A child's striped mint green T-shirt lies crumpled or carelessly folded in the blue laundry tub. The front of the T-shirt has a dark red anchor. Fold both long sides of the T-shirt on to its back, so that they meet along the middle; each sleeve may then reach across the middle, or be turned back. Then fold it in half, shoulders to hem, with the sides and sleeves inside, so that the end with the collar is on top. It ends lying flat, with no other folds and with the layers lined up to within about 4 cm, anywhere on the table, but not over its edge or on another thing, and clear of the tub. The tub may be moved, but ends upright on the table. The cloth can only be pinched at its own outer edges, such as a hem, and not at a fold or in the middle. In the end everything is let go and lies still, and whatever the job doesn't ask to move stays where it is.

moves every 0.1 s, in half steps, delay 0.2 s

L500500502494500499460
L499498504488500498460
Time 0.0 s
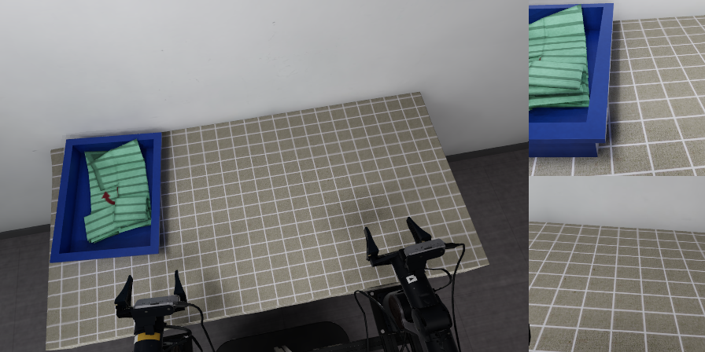C569 R578721305479524595597493523100 L438724275487535593599507511100

L500496510474500497460
L501494516464498495461
L499498526456498494474
L498502532452498493490
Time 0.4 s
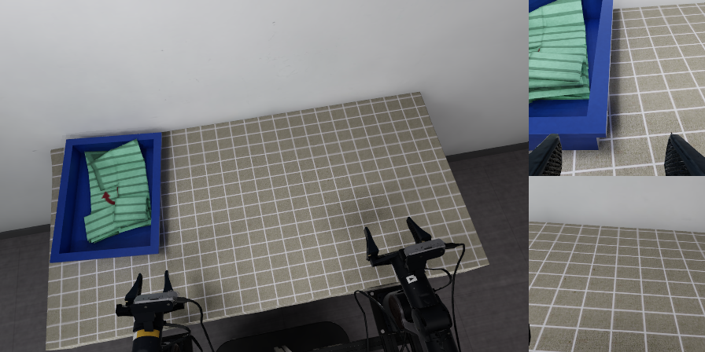C569 R578721305479524595597493523100 L438724276487545588599508510038

L496510540451498492500
L496514544451498492500
L483506554453494491500
L474494560457488490500
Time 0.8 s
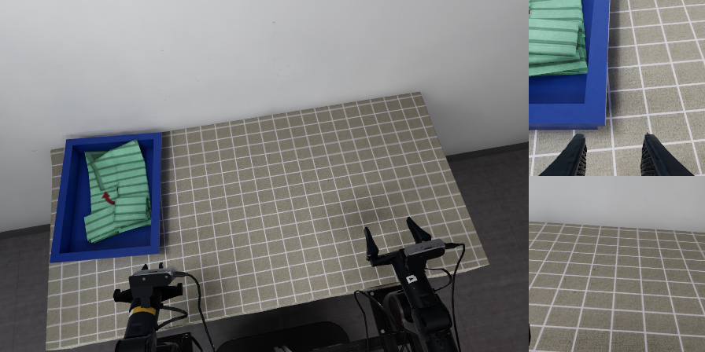C569 R578721305479524595597493523100 L437725282488568573599508509029

L460476561467482490500
L452468558475480491500
L447464553480476490500
L443466550482476490500
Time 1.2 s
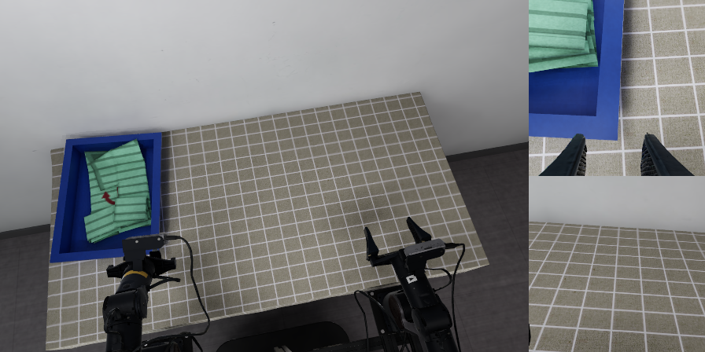C569 R578721305479524595597493523100 L431721292485581557599507516029

L440468547482476488500
L436472545484476489500
L455482532488482489500
L458488527490484490500
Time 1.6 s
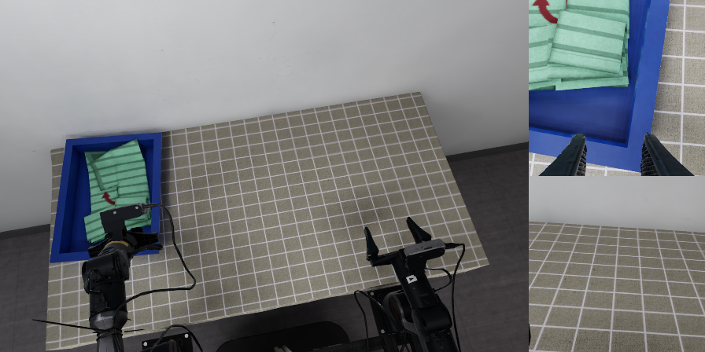C569 R578721305479524595597493523100 L421716301482587547596505527029

L461492523490484490500
L459492525490484490500
L465492522492486490500
L472494517494488491500
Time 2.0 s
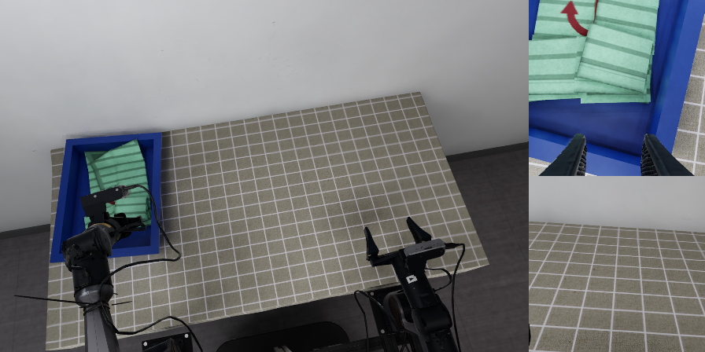C569 R578721305479524595597493523100 L413713305481589541594504534029

L479498512495490493500
L484500509495492493500
L486500510495492493500
L486500510495492493500
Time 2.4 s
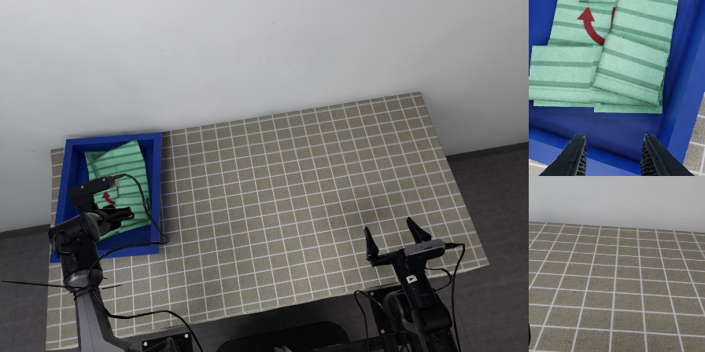C569 R578721305479524595597493523100 L409712307481591538592503538029

L486500510497492493500
L486500508497492493500
L489502506497494493500
L495502505497496493500
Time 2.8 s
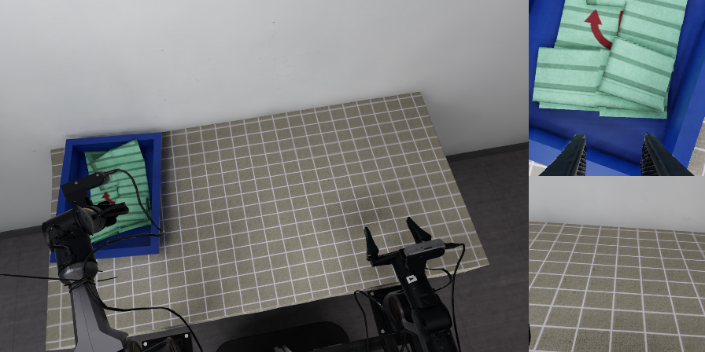C569 R578721305479524595597493523100 L406711309481592536591503541029

L499504504499496494500
L502504502
L502504502
L504504503
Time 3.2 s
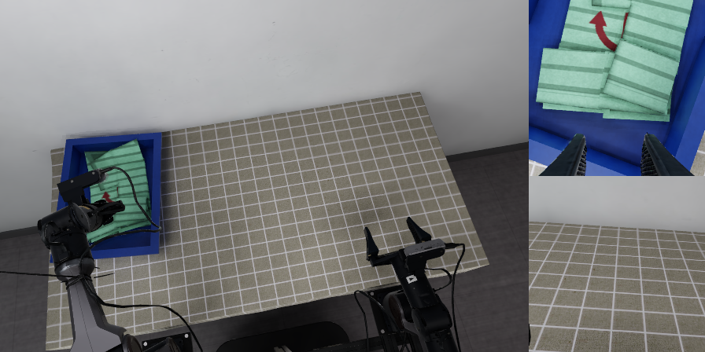C569 R578721305479524595597493523100 L405711309482592535591502542029

L504504503
L502502502
hold
hold
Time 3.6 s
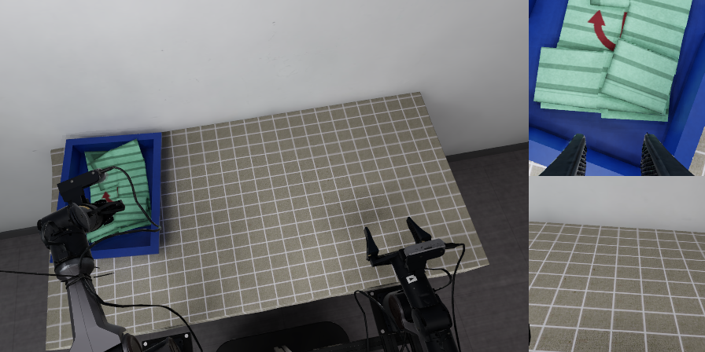C569 R578721305479524595597493523100 L406712309483592535591501542029

hold
hold
R500500502494500499460 L500502500498506502500
R499500504490500498460 L500504502495510503500
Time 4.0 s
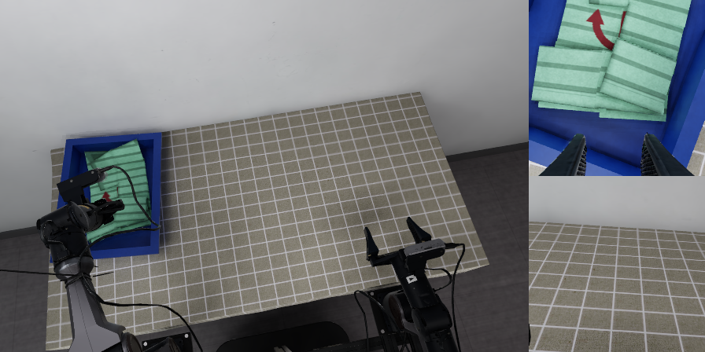C569 R578721305479524595597493523100 L406712309483592535590500543029

R498498512478500496460 L499510504493522507500
R496494520469500492462 L497512506488534510500
R494494529461500490474 L497516506486542511500
R493496535457500490490 L497518506485546513500
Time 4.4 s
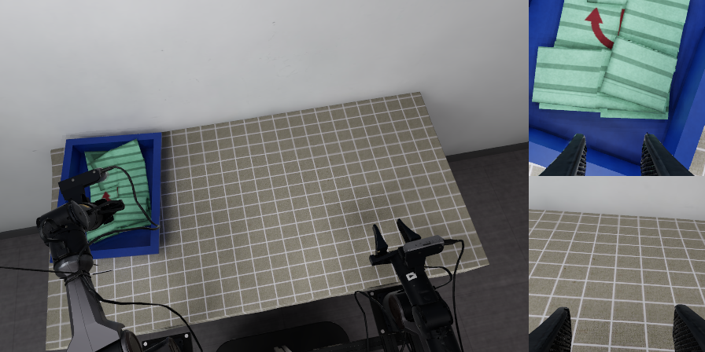C569 R578722307480534592597493524038 L405713310484593533593503536029

R492504541455502489500 L497518506485548513500
R491512545455502489500 L497518506486550511500
R503514545459506492500 L497518506486550511500
R516512546465512493500 L497518506486550511500
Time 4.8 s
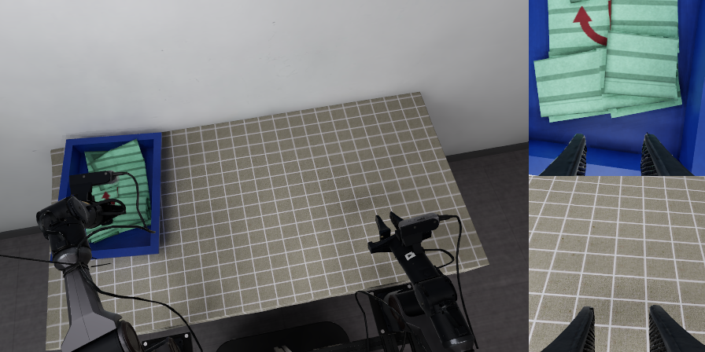C569 R577723312483557580597494525028 L405716311486595529599511511029

R540504536476522495500 L499518506486550511500
R560496526485532501500 L497518506486550510500
R581488516493540503500 L497520504488550510500
R588482509497544504500 L499520504488550510500
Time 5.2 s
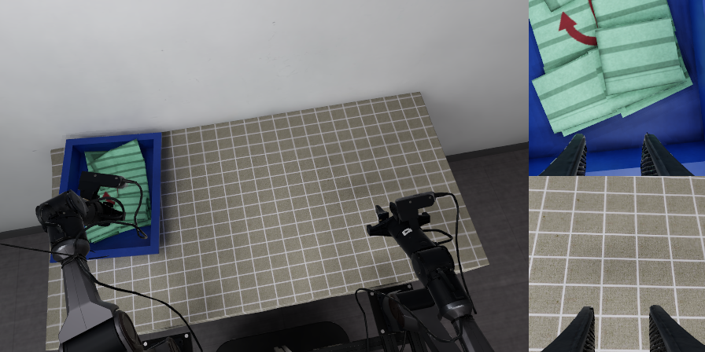C569 R582724318492570571599495515028 L404719312489596525598516485029

R560486504500530502500 L500514502491536506500
R561486500500530502500 L500512502491536504500
R572482496501536504500 L500514502491540506500
R560482495501530504500 L500512502493532505500
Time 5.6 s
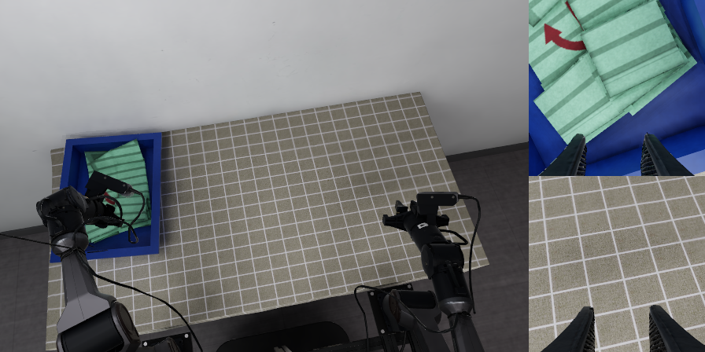C569 R593723318505571571600497496028 L404721313491597522591517463029

R558480493504530503500 L500514502491536504500
R562480487504532503500 L500516502491540504500
R558480487504530503500 L500518502489548506500
R547482489504524503500 L500522502489550506500
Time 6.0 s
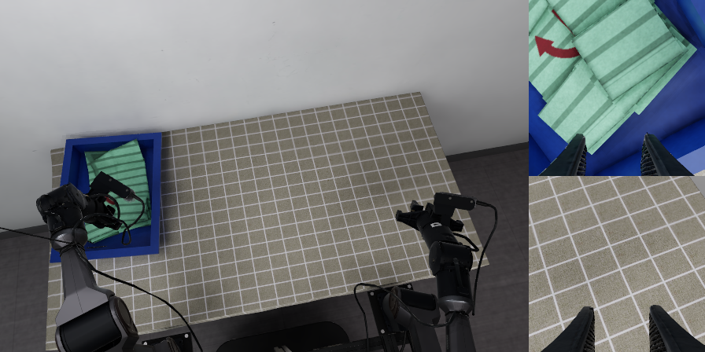C569 R604721317517571568597499477028 L403724314492598520582518446029

R525486497504514501500 L500522502489550504500
R512488500502506500500 L500520502489552504500
R506490503 L500520502489552504500
R506490503 L502520500489552504500
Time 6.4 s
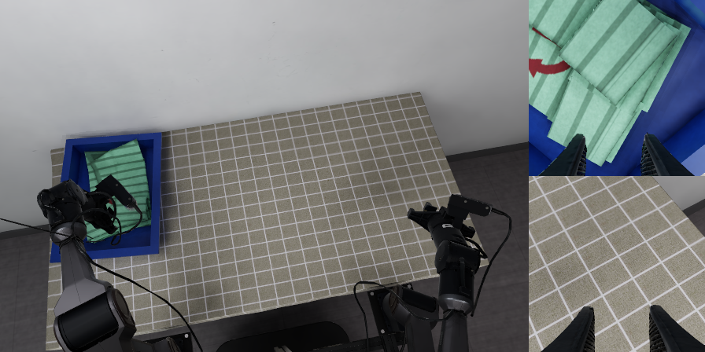C569 R609720315523571566594501467028 L403727315495598517564516425029

R504490503 L500522500491552502500
R504490503 L500522500491552502500
R504492503 L502522500491552502500
R502496500 L502522500490552500500
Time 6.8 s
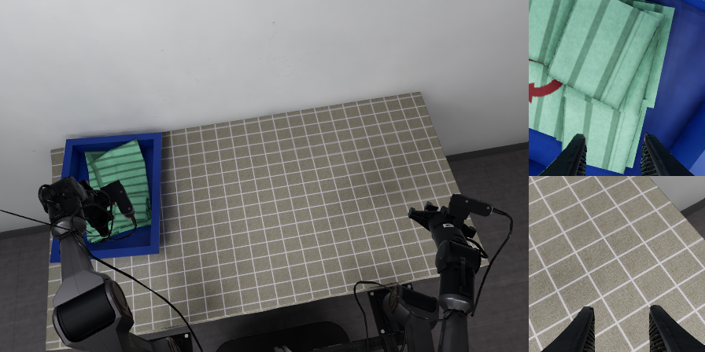C569 R609720316523571567594501467028 L402730315497599513542513410029

L502528498490544498500
L505530497490534498500
L505528497491524496500
L505524497493518497500
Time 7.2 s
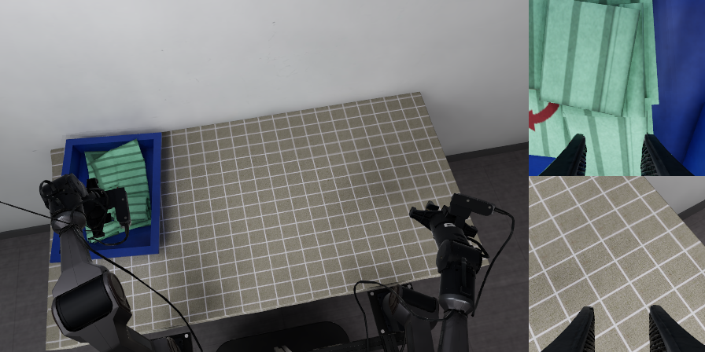C569 R610719316524571567594500467028 L402735316500600509519509402029

L505520497493512497500
L507518497494510497500
L507518497494508497500
L507518497494508497500
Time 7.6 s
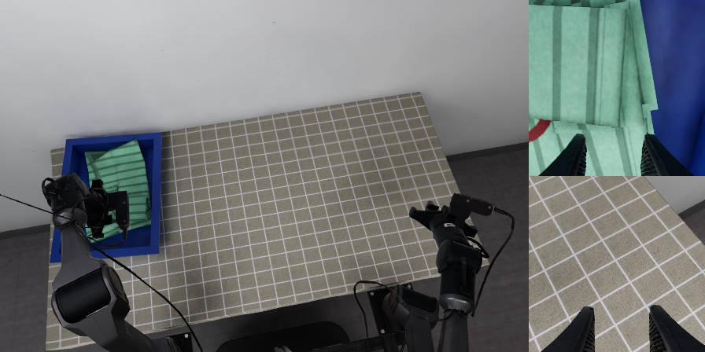C569 R610719316524571567594500467028 L402738316502600505514505401029

L507514497496506497500
L507508497
L506502499
L506502499
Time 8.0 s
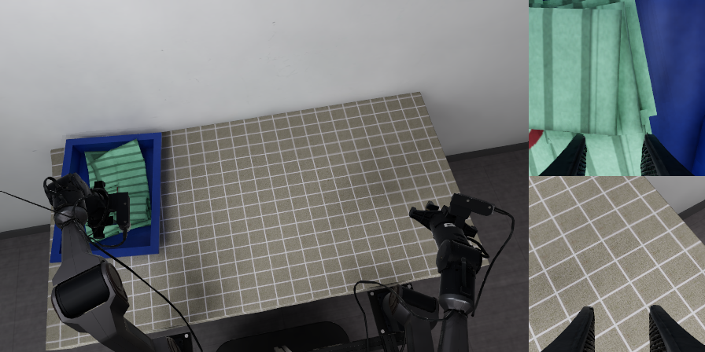C569 R610719316524571567594500467028 L402740315503600504513503401029

L504502499
L504502499
L504502499
L504502499
L503502496
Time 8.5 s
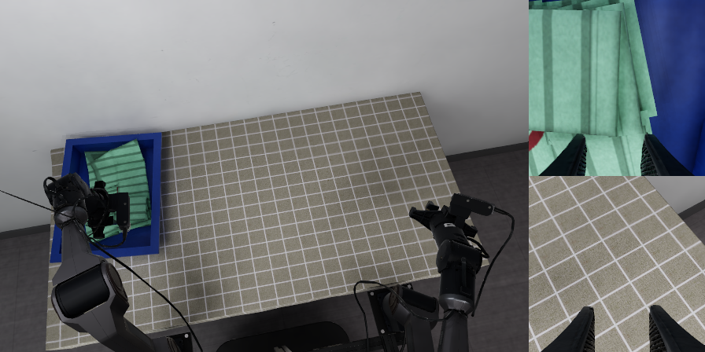C569 R610719316524571567594500467028 L402740315503600504512503401029

hold
hold
hold
hold
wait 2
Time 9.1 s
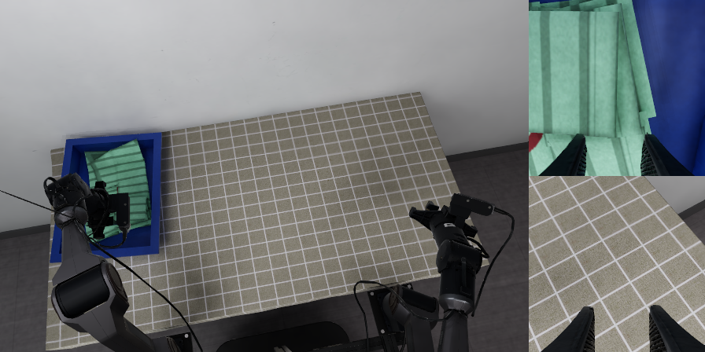C569 R610719316524571567594500467028 L402740315504600503511503401029

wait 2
L502504502498500500500
L501510504
L501514506496500497500
L500516508494500497500
L500514510
L500512510
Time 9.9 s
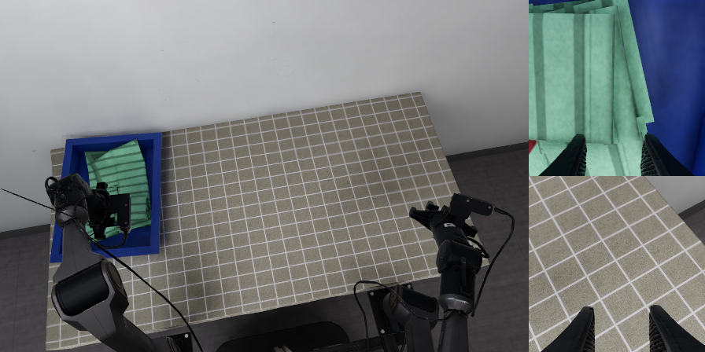C569 R609719316524571567594500467028 L403743315505600501511500401029

L500512510498500500500
L498510510
L498512510
L498512508
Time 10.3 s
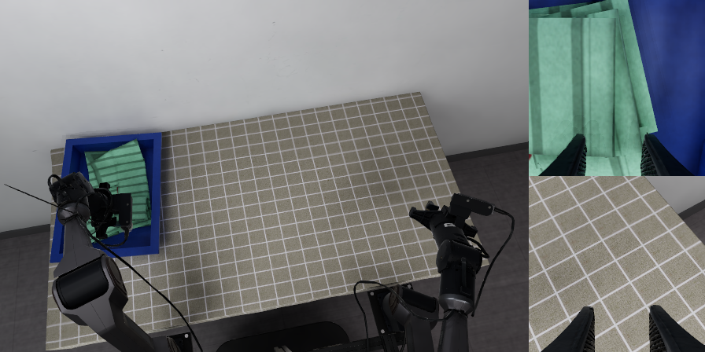C569 R609719316524571567594500467028 L403745315506600499511498401029

L498510508
L497514507
L499518506
L499516506
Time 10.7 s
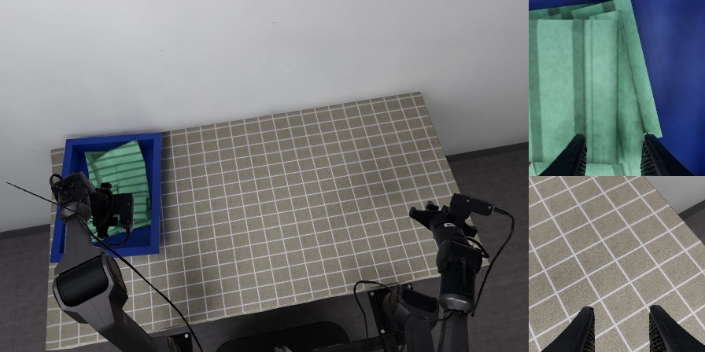C569 R609719316524571567594500467028 L403747316506600499510498401029

L499518506
L499518506
L499516504
L499518504
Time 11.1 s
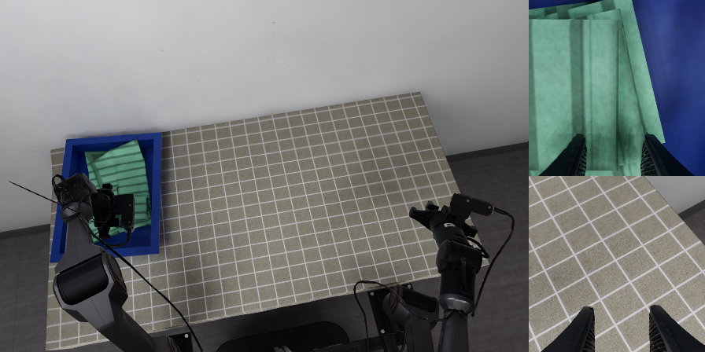C569 R609719316524571567594500467028 L403749316506600499510498401029

L499518506
L499516506
L501516506
L501518504
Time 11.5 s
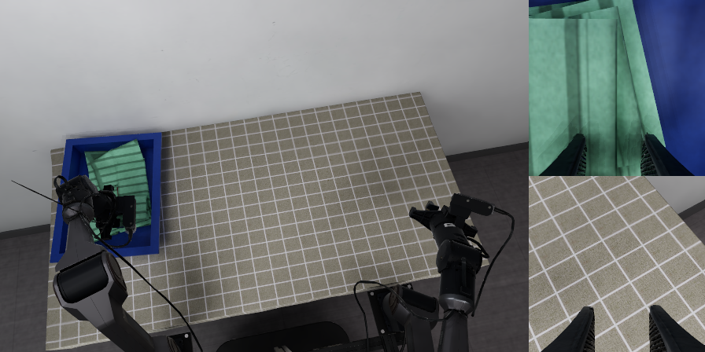C569 R609719316524571567594500467028 L403751316506600499511498401029

L501516504
L499512504
L499508504
L500508502
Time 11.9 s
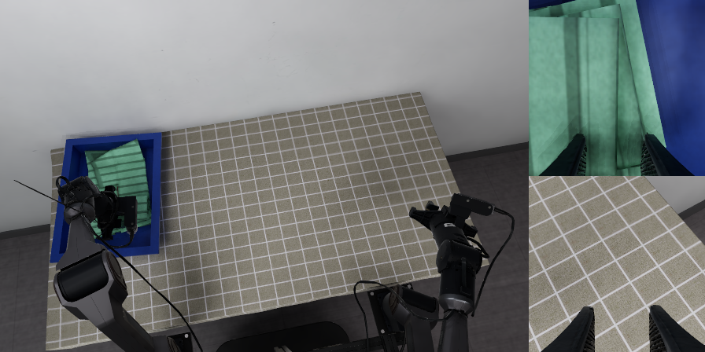C569 R609719316524571567594500467028 L403752316506600499511499401029

L500508502
L500506502
L500504502
L500504502
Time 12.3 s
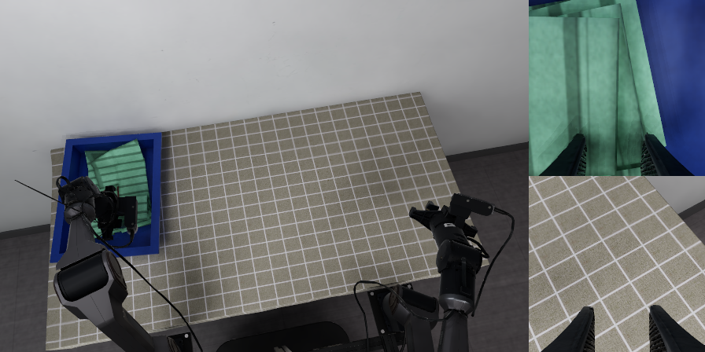C569 R609719316524571567594500467028 L403753316506600500511499401029

hold
hold
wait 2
L500504500500500500471
L500508500500500500471
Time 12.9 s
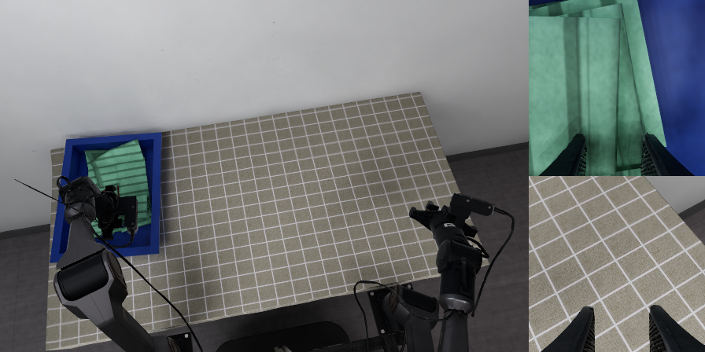C569 R609719316524571567594500467028 L403753317505600500511499401029

L500506498500500500485
L500504498498500500488
L503504496498500500489
L503504496498500500489
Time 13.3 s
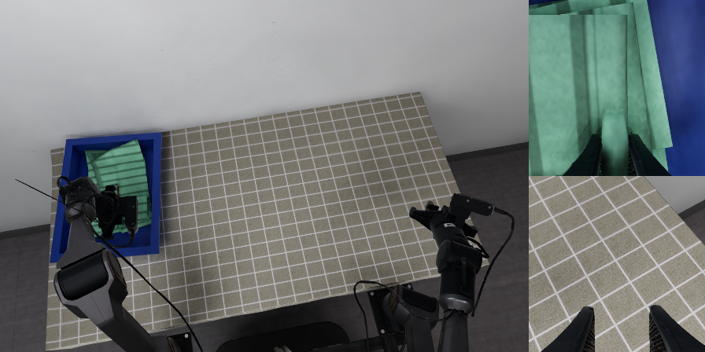C569 R609719316524571567594500467028 L403753317505600500511500401012

L502504498
L500502498
L502502498
L502502498
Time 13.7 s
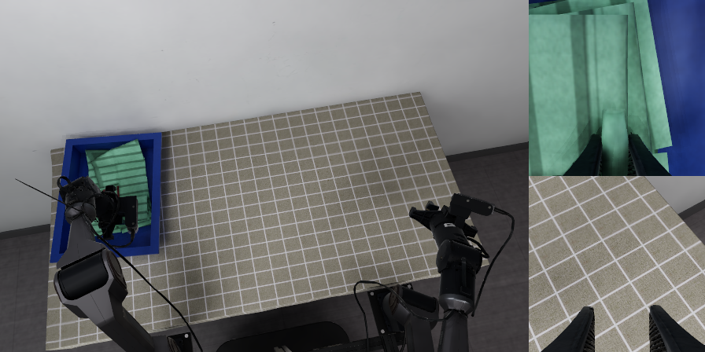C569 R609719316524571567594500467028 L403754317505600500511499401012

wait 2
L502486492
L502470488500498502490
L504438478501496504490
L506408471502492509490
L503388472510486512490
L501384474516482513490
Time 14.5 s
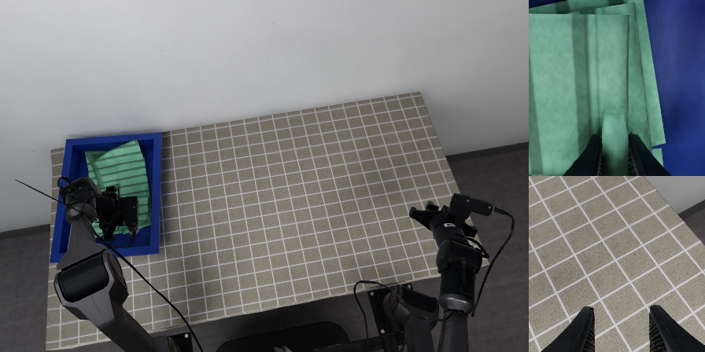C569 R609719316524571567594500467028 L405749314505600499513498401012

L509398483520472510490
L517410495521462506490
L524420505520454502490
L529426510520452500490
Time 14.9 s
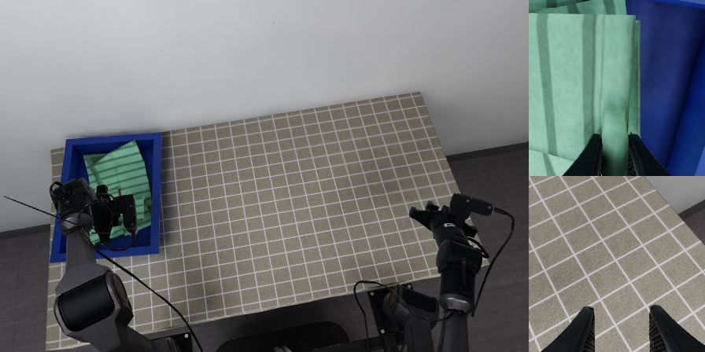C569 R609719316524571567594500467028 L407735312500600506525506403012

L528434512519450496490
L526438511520448494490
L524442511520448490490
L522442510520448490490
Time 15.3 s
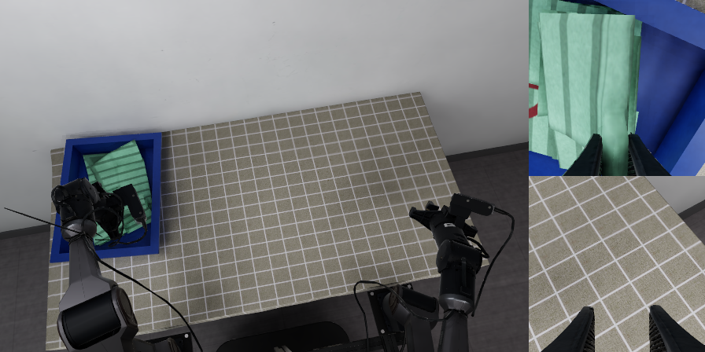C569 R609719316524571567594500467028 L411728313498599512550512414012

L522444510521450488490
L524444511519450487490
L522444510519450485490
L522446510519450485490
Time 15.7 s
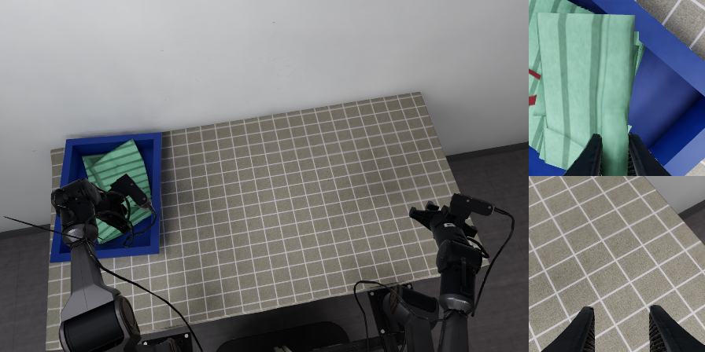C569 R609719316524571567594500467028 L414723315500598519572513432012

L520444510518450483490
L520444510518450481490
L518444510518452479490
L518442512520452479490
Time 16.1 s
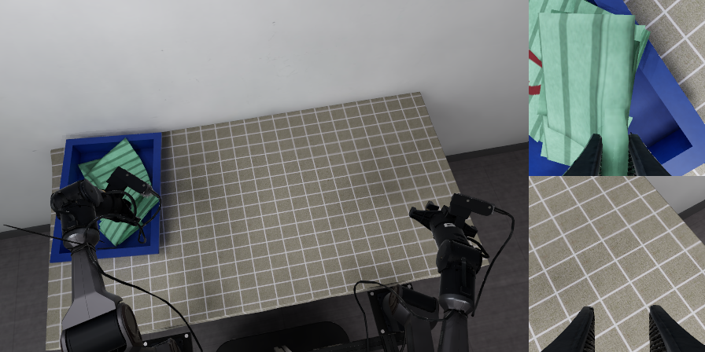C569 R609719316524571567594500467028 L418719315503597523589508454012

L516440513520452481490
L514440511520450481490
L506436509520452479490
L500432510522452480490
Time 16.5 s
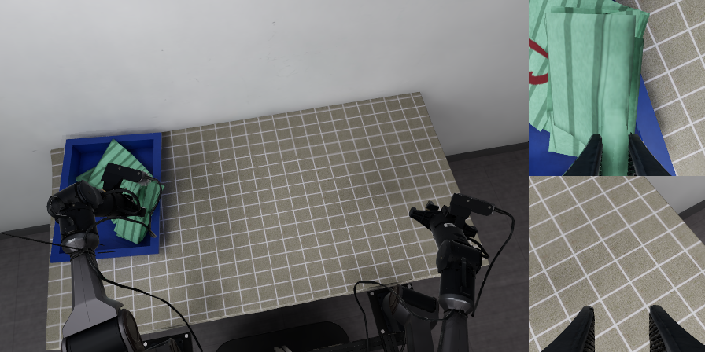C569 R609719316524571567594500467028 L421715316507596529598499479012

L494430509523452478490
L488426510525452478490
L486424510525452478490
L486424510524452480490
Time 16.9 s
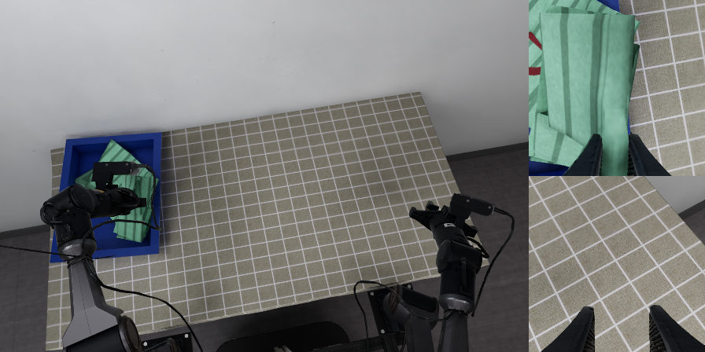C569 R609719316524571567594500467028 L422710317510593536599487504012

L486422510525454478490
L484420509525454478490
L484416509527456477490
L484416509527456475490
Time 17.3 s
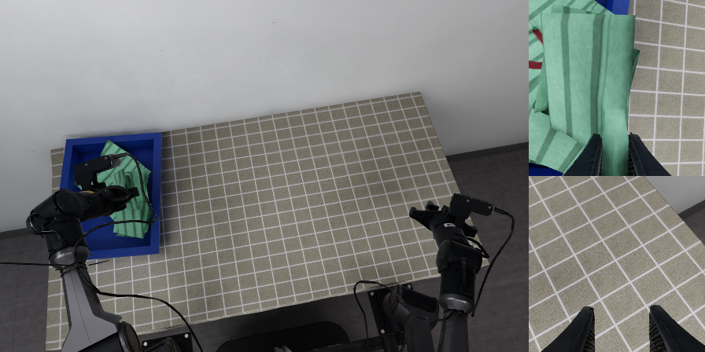C569 R609719316524571567594500467028 L421704318512589544593474527012

L484414507527456475490
L486414508527456475490
L486412508528458473490
L484410507528460473490
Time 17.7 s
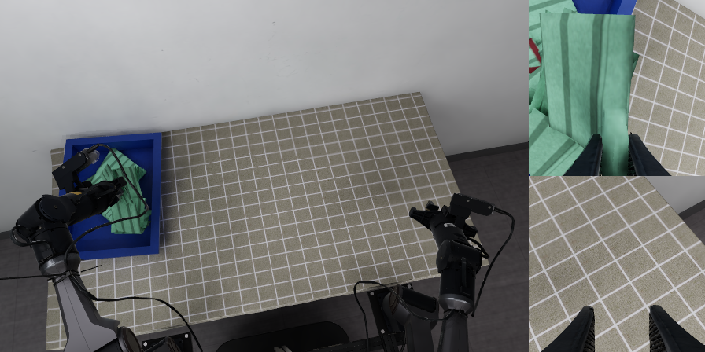C569 R609719316524571567594500467028 L419697319514583553578458545012

L482408509530460471490
L484406507530462471490
L487404506530464471490
L485402505530464471490
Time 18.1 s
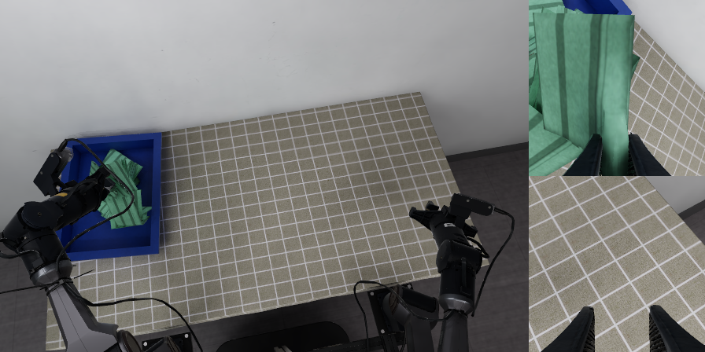C569 R609719316524571567594500467028 L417690321516576563558441556012

L485400505532466470490
L485398503532466470490
L485394503533468468490
L483390503535468468490
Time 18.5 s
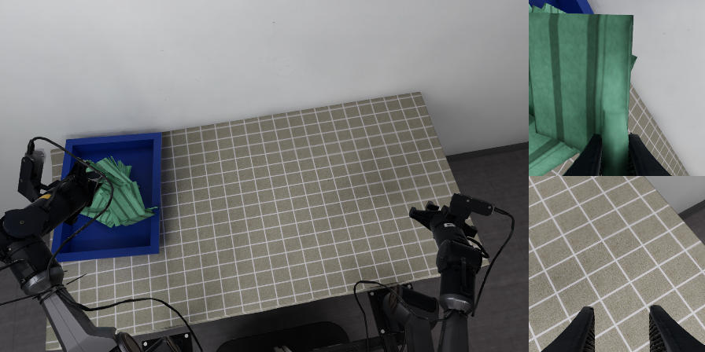C569 R609719316524571567594500467028 L415681322518566573533426559012

L483384503535470468490
L483380503537472468490
L483374503537474468490
L484372501537476468490
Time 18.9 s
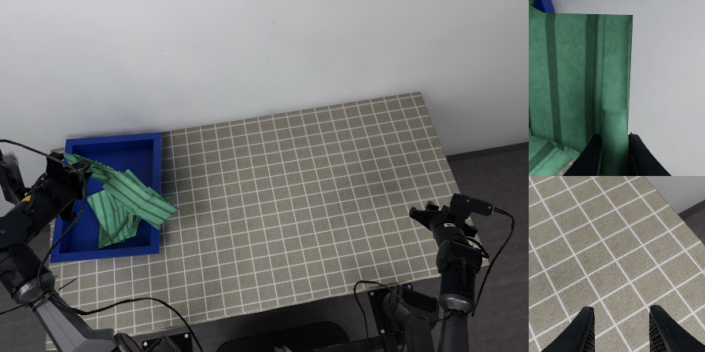C569 R609719316524571567594500467028 L412670324518553583507415553012

L489364496539478467490
L495358493539480467490
L500346490539484465490
L505336487541486467490
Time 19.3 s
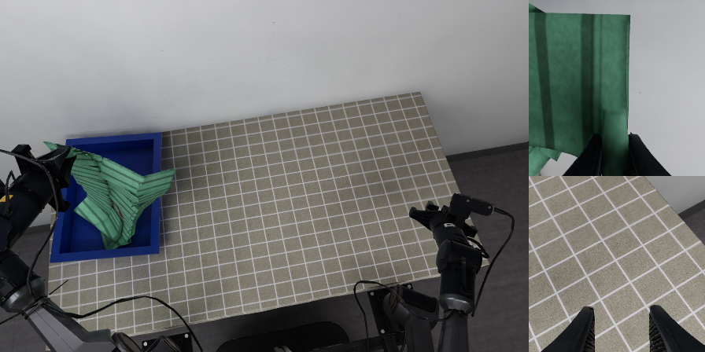C569 R609719316524571567594500467028 L410654325517536592482410539012

L505328485543490470490
L507326483542494471490
L507350483536496481490
L507374483531496486490
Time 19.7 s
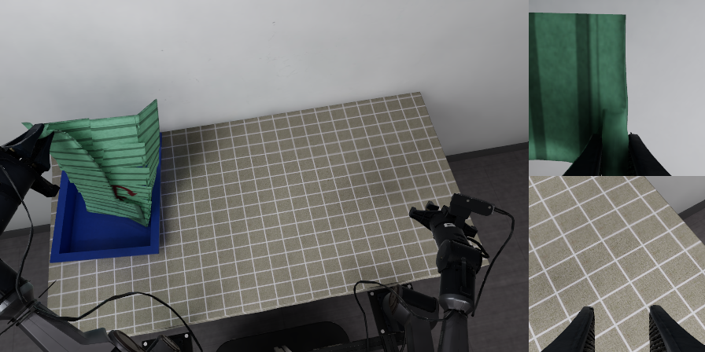C569 R609719316524571567594500467028 L410632325517515597463410521012

L505414485522496494490
L503442484516496499490
L501460486511496504490
L503466486511494504490
